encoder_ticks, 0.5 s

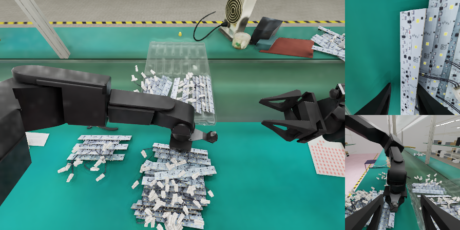R joints 1 39 -1 -99 -62 73 23, 403 -187 239, 18 98 0, 98 -18 -1, 56. L joints 58 -17 -103 93 59 -14 -72, 395 3 18, -12 0 -99, -98 15 12, 37. Torso joints 59. Base. Camera 217 26 544, 50 1 -87, 1 -100 -1
2065,2496,2039,918,1346,2878,2309,56,2703,1859,881,3109,2714,1885,1225,37,59,0,0,2048

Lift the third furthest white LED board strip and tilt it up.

2065,2496,2039,918,1346,2878,2309,56,2720,1871,860,3083,2720,1875,1243,38,59,0,0,2048
